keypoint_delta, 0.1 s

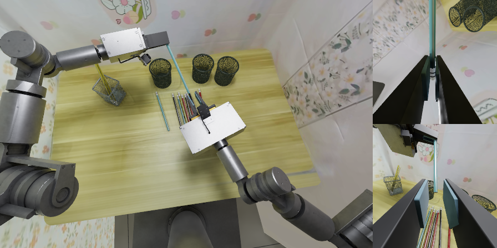R 36 437 215, -43 13 89, 88 -14 45, 19. L -53 355 355, 90 13 42, -35 78 51, 6. Camera 640, 3 95 30, 100 -3 0

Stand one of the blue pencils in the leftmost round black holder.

R500500500496501499504500503 L500500500502495497498505503
